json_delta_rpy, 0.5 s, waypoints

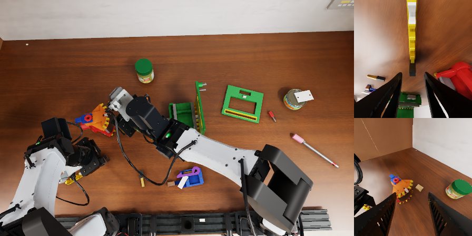R 339 211 174, 54 73 -43, 80 -60 -1, 61. L 214 290 52, 14 -23 -96, 85 52 0, 42. Camera 67 31 785, 36 0 -93, -2 -100 -1

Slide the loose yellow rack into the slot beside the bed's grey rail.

{"right": {"position": {"x": 0.0, "y": 0.0, "z": 0.2}, "grip": 0.64}, "left": {"position": {"x": 0.9, "y": -4.0, "z": -17.3}, "rotation": {"roll": -0.3, "pitch": 0.5, "yaw": 0.1}, "grip": 0.42}}
